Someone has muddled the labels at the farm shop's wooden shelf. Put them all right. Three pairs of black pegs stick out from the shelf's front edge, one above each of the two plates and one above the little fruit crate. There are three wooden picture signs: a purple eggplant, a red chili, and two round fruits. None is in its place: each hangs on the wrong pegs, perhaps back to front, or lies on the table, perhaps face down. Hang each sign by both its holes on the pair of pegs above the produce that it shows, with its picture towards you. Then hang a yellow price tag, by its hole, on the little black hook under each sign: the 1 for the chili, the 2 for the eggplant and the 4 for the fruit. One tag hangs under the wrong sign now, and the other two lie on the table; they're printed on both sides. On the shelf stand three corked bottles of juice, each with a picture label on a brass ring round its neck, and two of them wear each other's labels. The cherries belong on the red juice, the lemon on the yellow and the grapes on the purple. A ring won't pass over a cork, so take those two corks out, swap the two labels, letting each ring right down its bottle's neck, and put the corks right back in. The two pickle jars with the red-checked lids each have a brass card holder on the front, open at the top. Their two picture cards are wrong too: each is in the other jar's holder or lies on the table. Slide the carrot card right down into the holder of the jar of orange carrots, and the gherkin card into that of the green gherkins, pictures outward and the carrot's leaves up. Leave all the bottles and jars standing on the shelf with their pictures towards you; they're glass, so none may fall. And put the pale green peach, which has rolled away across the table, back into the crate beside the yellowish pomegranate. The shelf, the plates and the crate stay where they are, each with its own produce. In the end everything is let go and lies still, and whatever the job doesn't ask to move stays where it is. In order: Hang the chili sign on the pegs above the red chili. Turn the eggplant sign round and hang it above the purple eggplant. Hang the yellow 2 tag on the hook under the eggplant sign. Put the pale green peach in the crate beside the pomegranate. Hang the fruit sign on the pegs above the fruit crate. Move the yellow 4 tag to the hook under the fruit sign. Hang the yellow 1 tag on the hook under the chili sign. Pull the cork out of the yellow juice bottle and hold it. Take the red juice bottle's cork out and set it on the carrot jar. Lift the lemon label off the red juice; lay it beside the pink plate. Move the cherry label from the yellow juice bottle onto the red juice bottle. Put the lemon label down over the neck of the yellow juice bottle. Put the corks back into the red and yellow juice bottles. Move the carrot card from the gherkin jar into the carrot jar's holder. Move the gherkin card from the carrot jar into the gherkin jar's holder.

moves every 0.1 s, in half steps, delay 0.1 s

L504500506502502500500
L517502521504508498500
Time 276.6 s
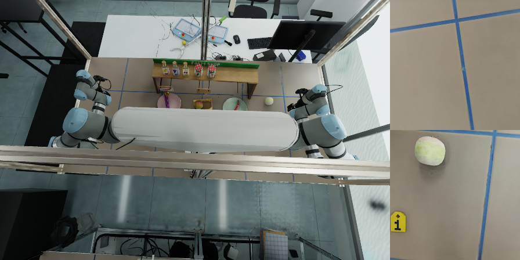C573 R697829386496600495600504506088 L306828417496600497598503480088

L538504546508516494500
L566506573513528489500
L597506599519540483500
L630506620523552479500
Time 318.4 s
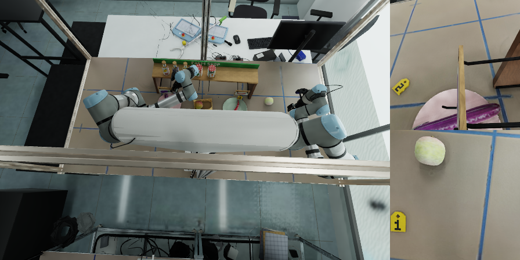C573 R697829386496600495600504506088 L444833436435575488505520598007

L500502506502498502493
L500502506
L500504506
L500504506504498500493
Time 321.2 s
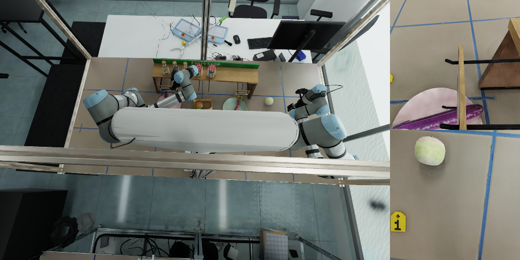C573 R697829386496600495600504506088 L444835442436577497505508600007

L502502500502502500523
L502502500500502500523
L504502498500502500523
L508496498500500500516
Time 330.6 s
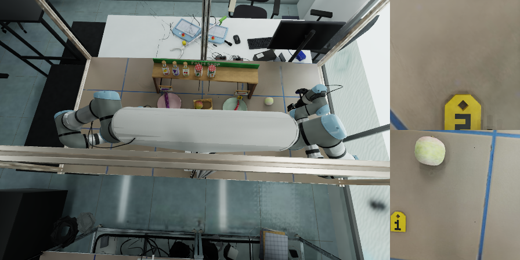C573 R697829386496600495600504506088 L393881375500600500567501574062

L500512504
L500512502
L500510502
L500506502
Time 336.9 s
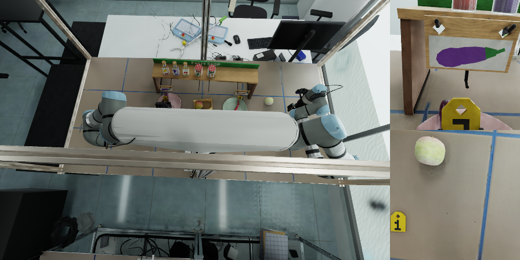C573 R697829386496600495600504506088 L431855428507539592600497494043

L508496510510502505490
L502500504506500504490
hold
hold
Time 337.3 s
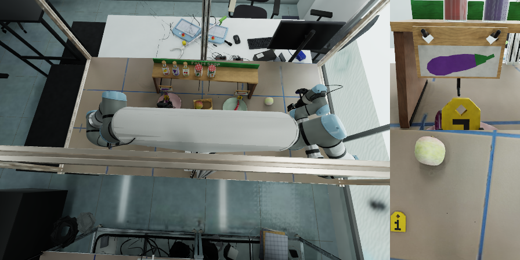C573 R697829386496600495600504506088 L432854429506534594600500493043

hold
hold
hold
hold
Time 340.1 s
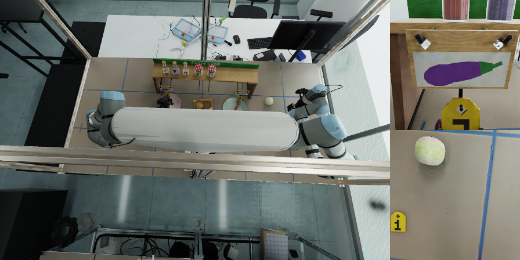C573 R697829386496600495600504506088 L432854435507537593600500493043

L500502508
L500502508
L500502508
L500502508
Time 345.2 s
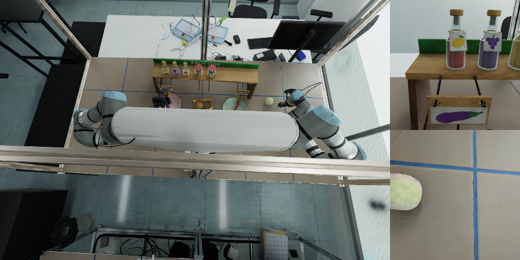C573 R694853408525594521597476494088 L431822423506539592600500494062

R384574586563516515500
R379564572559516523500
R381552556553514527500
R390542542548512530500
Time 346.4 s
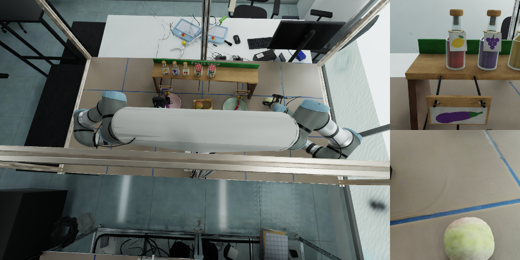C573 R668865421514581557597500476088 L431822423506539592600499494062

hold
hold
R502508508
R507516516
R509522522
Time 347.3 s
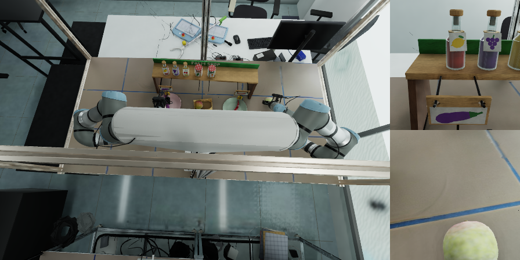C573 R670869425514581557597500476088 L431822423506539592600499494062

R514528531
R511522525
R511522523
R511520521
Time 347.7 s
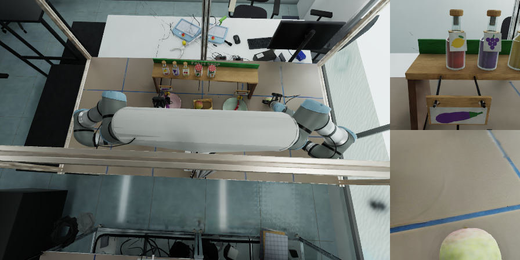C573 R671872428514581557597500476088 L431822423506539592600499494062

R511518521
R509516520
R507512516
R505510514
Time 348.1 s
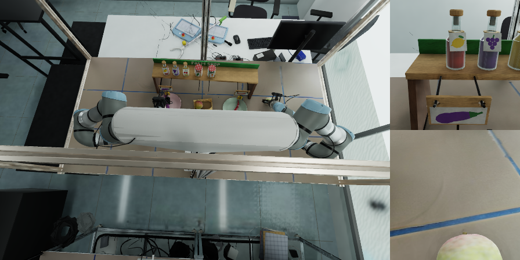C573 R672875431514581557597500476088 L431822423506539592600499494062

R505508512
R504508510
R504508510
R504506508
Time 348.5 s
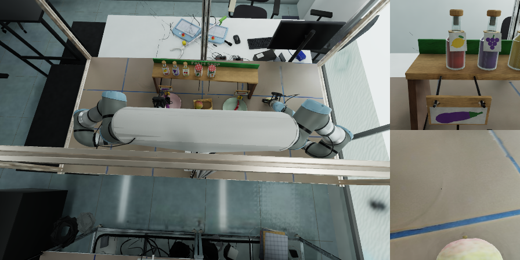C573 R672876432514581557597500476088 L431822423506539592600499494062

R502504506
R502502504498500500466
R502500502498500500466
R502500500498500500466
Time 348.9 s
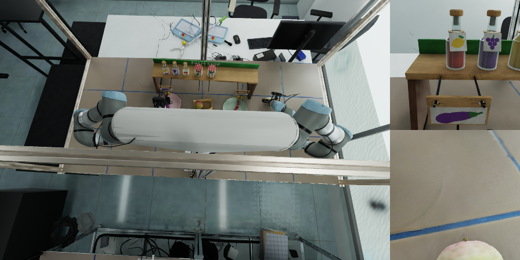C573 R672876433514581557597501476088 L431822423506539592600499494062

hold
R502500498500500498474
R502500498500500498480
R502500498500500498480
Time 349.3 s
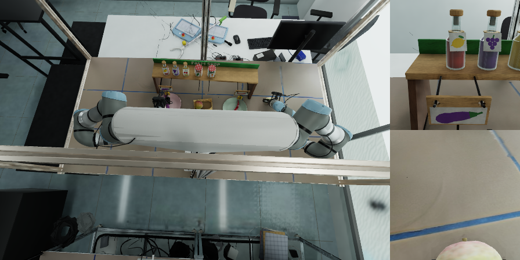C573 R673876433514581557597500476074 L431822423506539592600499494062

R502500498500500500480
hold
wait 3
R500490498
R500478500
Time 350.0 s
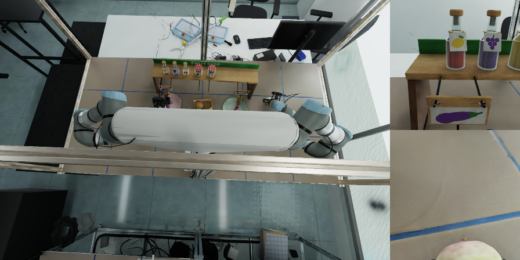C573 R673876433514581557597500476074 L431822423506539592600499494062

R500468500
R498458502
R498466502
R498474502
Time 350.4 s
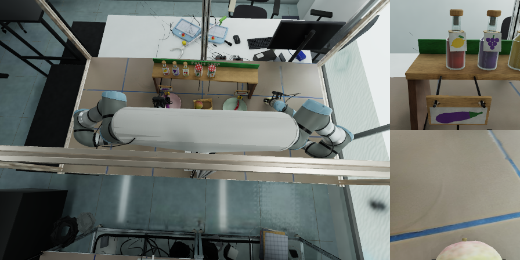C573 R673873433514581557597501476074 L431822423506539592600499494062

R498484502
R500490502
R500494502
R500496502
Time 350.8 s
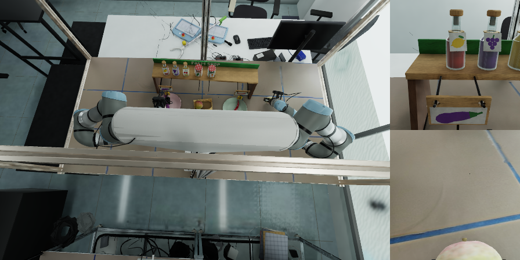C573 R673871433514581557597501476074 L431822423506539592600499494062

hold
R480494499500496498490
R431478491500488498490
R361456477498476496490
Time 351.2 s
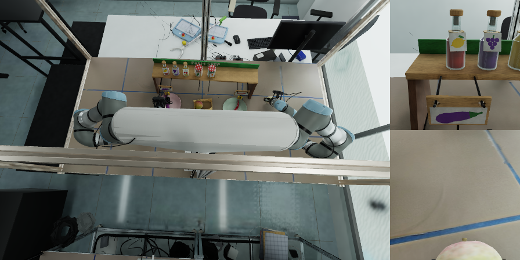C573 R672870433513581557597500477074 L431822423506539592600499494062

R285426453498464496490
R312434455498468496490
R270406433498460498490
R247382408498456498490
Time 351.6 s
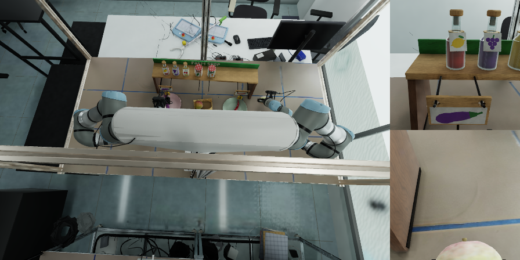C573 R649862428507581558599499490074 L431822423506539592600499494062

R294400422498464498490
R281378403498460498490
R292366392498460500490
R341392412498468500490
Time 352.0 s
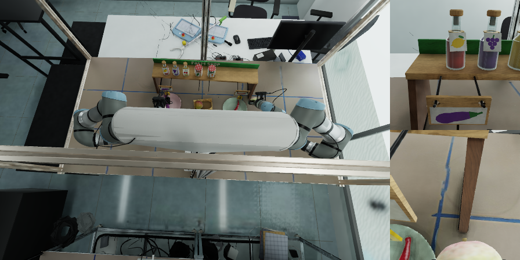C573 R622849418498582557600498506074 L431822423506539592600499494062

R358392413498470500490
R394414431498476500490
R427440450498484500490
R454462468500490500490
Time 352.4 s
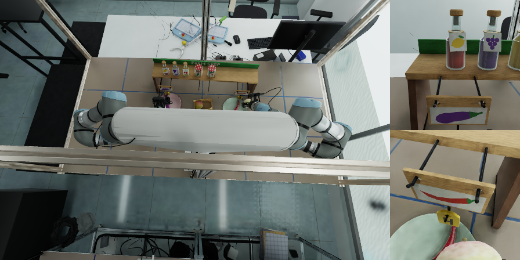C573 R606836408491582556598498518074 L431822423506539592600499494062

R475482481500494500490
R488492491
R494498494
R496500498
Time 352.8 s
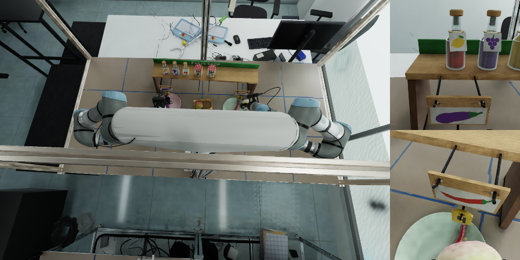C573 R603834406490582556598498521074 L431822423506539592600499494062

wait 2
R490508502500498500490
R463526514500492502490
R421552526500486502490
R370580543498476502490
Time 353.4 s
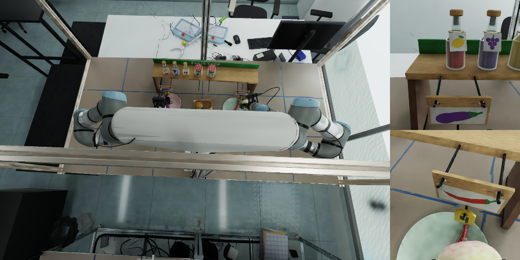C573 R601835407489582556597498523074 L431822423506539592600499494062

R316602553498468502490
R267612562500460502490
R306588548500468502490
R278584547500464502490
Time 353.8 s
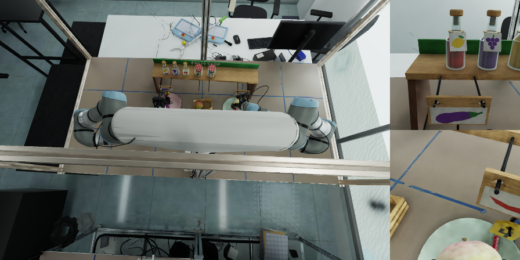C573 R579847413481582553594499535074 L431822423506539592600499494062

R256574544502464502490
R303556534502470502490
R283548531502468504490
R285536527502470504490
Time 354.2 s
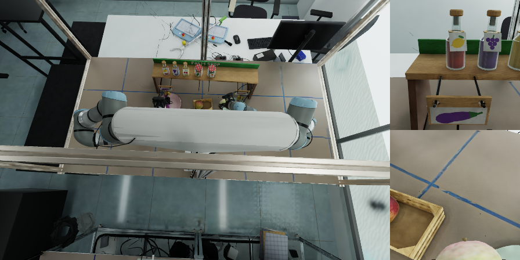C573 R553855418473582551588499548074 L431822423506539592600499494062

R293526522502472504490
R327518517502476502490
R378510510500484502490
R426506506500490500490
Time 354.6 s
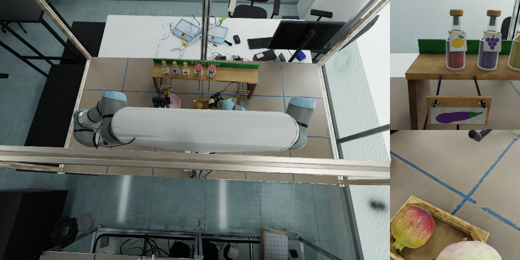C573 R530859420467581548582500557074 L431822423506539592600499494062

R462502504
R482502503
R492502502
R496502502
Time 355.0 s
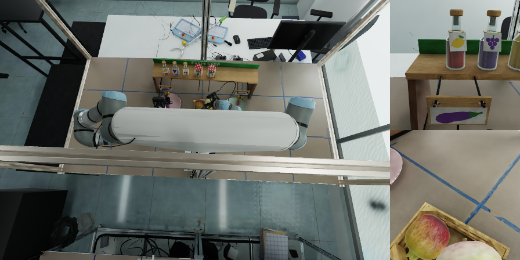C573 R526859421465581547581500559074 L431822423506539592600499494062

hold
hold
hold
hold
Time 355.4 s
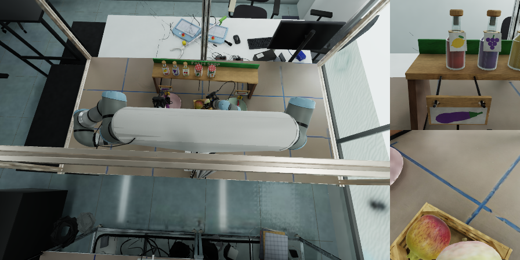C573 R525859421466581547581500559074 L431822423506539592600499494062

hold
R500508504
R498516506
R496520506
R494522506
R494522506
R492522506
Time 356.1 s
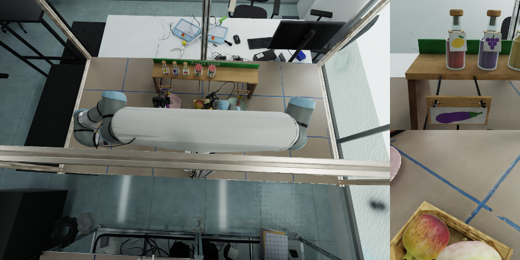C573 R525862422466581547581500559074 L431822423506539592600499494062

R492522506
R494516504
R494516502
R494514502
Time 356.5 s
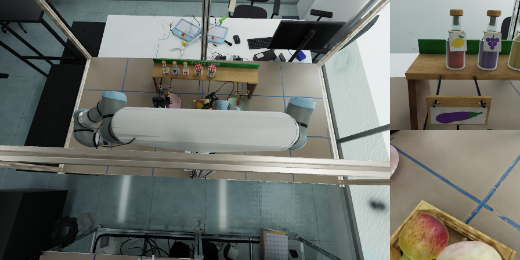C573 R525864422466581547581500559074 L431822423506539592600499494062

R494514502
R494514500
R494514500
R494512500
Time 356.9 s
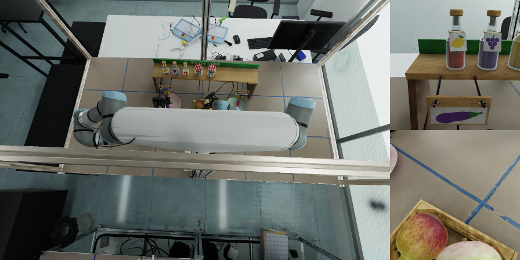C573 R524866423466581547581500559074 L431822423506539592600499494062

R494510500
R494508500
R494508500
R494508500
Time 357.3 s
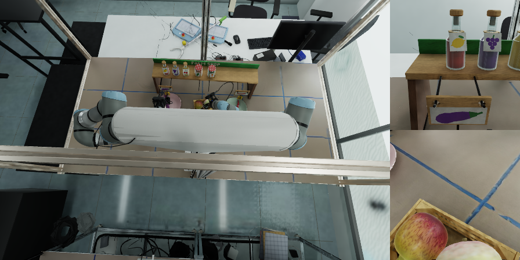C573 R524867423466581547581500559074 L431822423506539592600499494062

R494508500
R496506498
R496506498
R496506498
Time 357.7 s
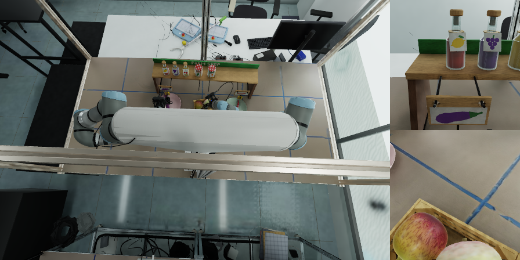C573 R524868424466581547581500559074 L431822423506539592600499494062

R494506500
R494506500
R494506500
R496506500
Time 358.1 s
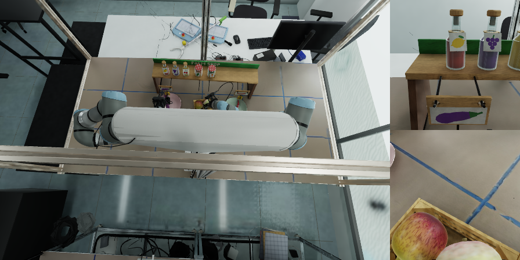C573 R524869424466581547581500559074 L431822423506539592600499494062

R496506500
R496506498
R496504498500500502514
R496502498500500502514
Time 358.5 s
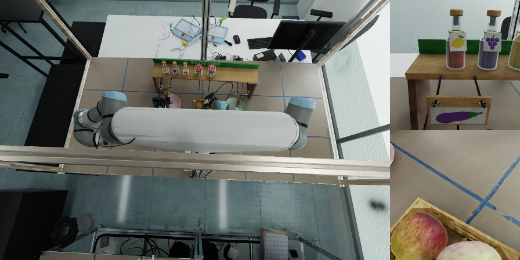C573 R523869424466581547581500559074 L431822423506539592600499494062

R496500498500500502514
R496500496500500502514
R498500496500500500514
hold
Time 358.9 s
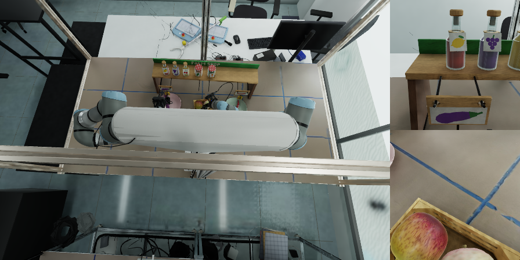C573 R523869424465581547581500559087 L431822423506539592600499494062

hold
hold
R507498488500496498500
R526492457500486490500
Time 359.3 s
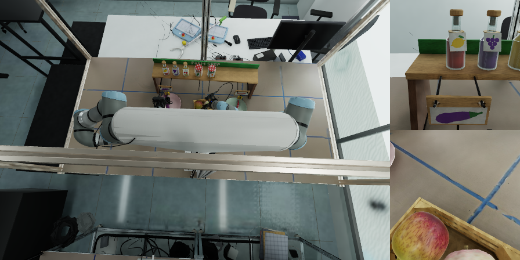C573 R523870424465581547581500559087 L431822423506539592600499494062

R554484411497472482500
R587470360495456470500
R617452316492440462500
R638430287492430458500
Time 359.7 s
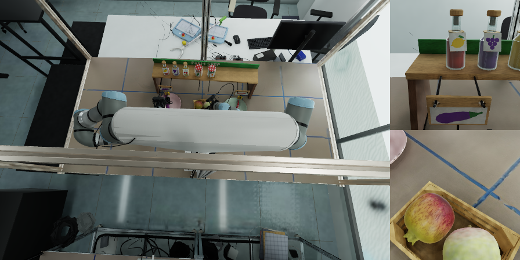C573 R530867412467585542572494569087 L431822423506539592600499494062

R614438330492442466500
R618424328492440468500
R616414336491440470500
R611410346491442472500
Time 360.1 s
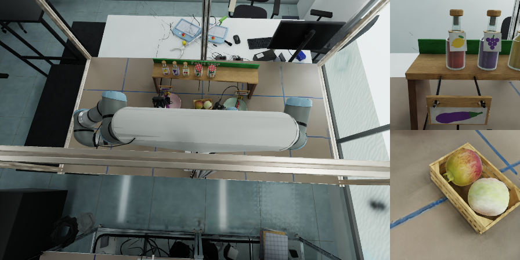C573 R544859390470590531551488585087 L431822423506539592600499494062

R592422373493452478500
R564444415495466484500
R539466448498480492500
R521482473498490496500
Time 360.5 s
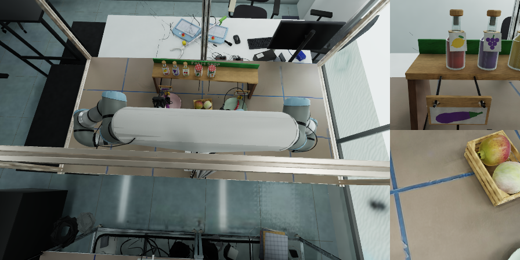C573 R555850376473594523533486593087 L431822423506539592600499494062

R511492487
R506496494
R504498498
hold
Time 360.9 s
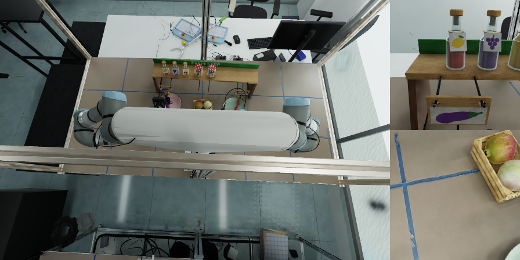C573 R556849374473594522531487594087 L431822423506539592600499494062

hold
hold
R508506502500496498500
R526526497498486494500
R554552489495470488500
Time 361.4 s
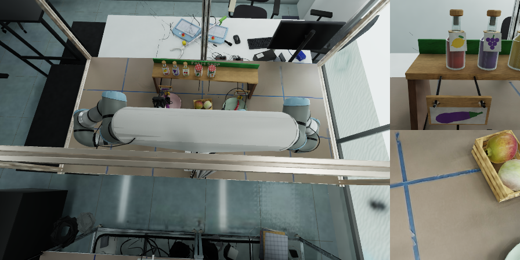C573 R556849374474594521530487595087 L431822423506539592600499494062

R585580480491452482500
R617602470487436479500
R642612463485426477500
R658612456481422479500
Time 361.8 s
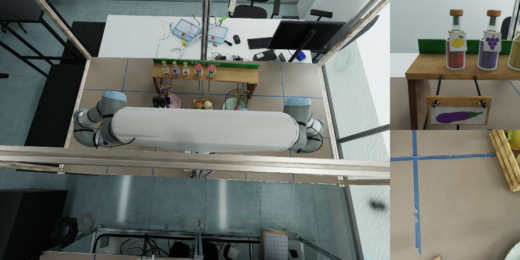C573 R567859371477597512509489599087 L431822423506539592600499494062

R660604454481424483500
R646588457481432489500
R614564464486448493500
R577542476490466497500
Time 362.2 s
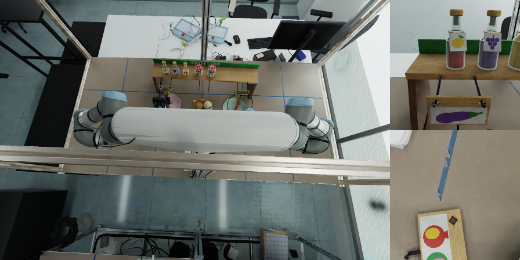C573 R585871366483598499478497597087 L431822423506539592600499494062

R545524486494480498500
R524514493496490500500
R512508497
R506506500
